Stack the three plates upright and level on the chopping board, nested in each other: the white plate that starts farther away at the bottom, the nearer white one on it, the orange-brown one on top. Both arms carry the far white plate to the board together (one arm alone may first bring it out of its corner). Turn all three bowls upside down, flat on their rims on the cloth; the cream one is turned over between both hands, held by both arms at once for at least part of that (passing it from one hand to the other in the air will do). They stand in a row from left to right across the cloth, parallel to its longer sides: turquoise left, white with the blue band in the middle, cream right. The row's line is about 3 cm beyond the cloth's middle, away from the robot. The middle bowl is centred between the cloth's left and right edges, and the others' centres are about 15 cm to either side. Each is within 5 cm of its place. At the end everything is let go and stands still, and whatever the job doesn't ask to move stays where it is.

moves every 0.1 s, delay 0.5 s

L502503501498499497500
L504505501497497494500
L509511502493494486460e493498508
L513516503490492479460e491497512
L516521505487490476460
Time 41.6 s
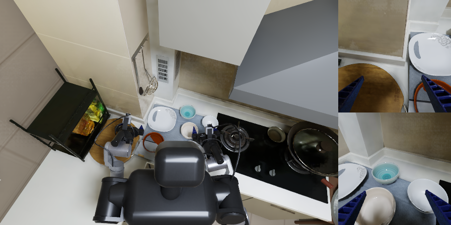C560 R554768382483529594598501517104e580757253 L447766382512557581599502484104e436763275

L517523505485488471460
L519524506485488470466e504498513
L517526506484487471483e498498509
L517527505484488472495
L519526505484487472500
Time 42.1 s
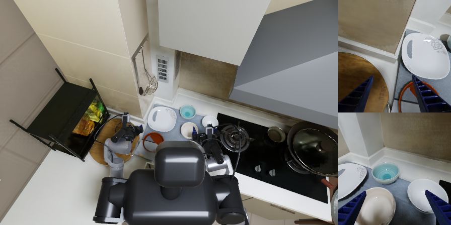C560 R554768382483529594598501517104e580757253 L452771382519563575597476495064e435762279

L516523505486489476500e499499504
L514519504489491479500e491499502
L507515501492494487500
L504510500495496492500
L502503502498498496500e492499499
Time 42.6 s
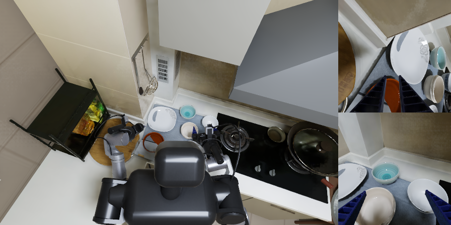C560 R554768382483529594598501517104e580757253 L462784385540568561569433530024e440762285

Le490499499
L500502499
L501501499
hold
hold
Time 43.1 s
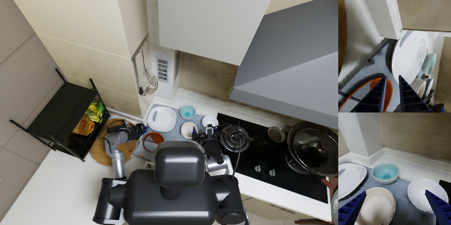C560 R554768382483529594598501517104e580757253 L468791386551565557544424548024e440762286

hold
R499501499500499501500 L502505503
R497501498499499503500 L505509508
R492504495497496509460 L509513512e490496507
R486506492496492515460 L512516515e487495509
R482510488494489521460 L509517511
R477512485493486526460 L510512509
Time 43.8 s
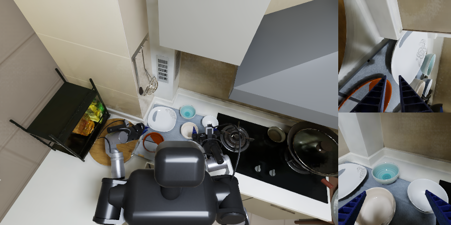C560 R554768382483529594598502518104e581756253 L468792387551565556543424549024e438761287

R476513485490487525470 L507507507
R476514486486488522487 L505504504e485496504
R474508488482489518500 L502501502500501501477e479495501
R476508489479490513500e530461548 L500503499500501502477
R474502492475492508500 L502500500500500500491
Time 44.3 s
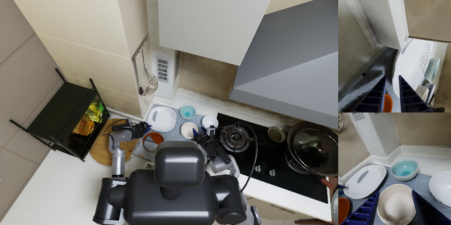C560 R545770377461526588590532531049e594750255 L472799392551565556543424549024e435760290

R476502493470492503500
R475495496469492501500 L500498499e488496500
R477494498468493499500 L500496499e485496500
R480495499472494499500 L501486497
R482496499477494499500 L502475496501499500498
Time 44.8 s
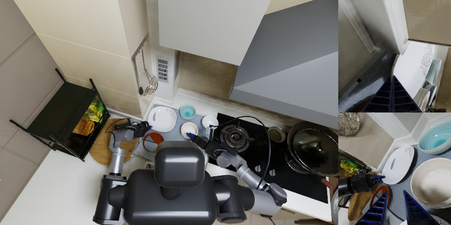C560 R531775370435532569564572527029e616730273 L473800394551565556544424548003e431758292

R488499499484496499500 L504474484503494500498
R493498502491498500500 L505477471504489499498
R497500500495500500500 L510481460503488498498
L510480459503487498498e505506450
L510481459503487498498e504502450
